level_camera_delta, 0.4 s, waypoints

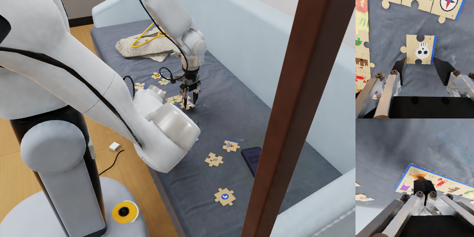R -15 812 829, 30 88 37, -78 0 63, 0. L 45 785 1029, 0 100 0, 79 0 61, 50. Camera 823, -1 64 77, 100 1 0

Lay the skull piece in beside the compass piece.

R500500500500500500500 L506509529500515499489
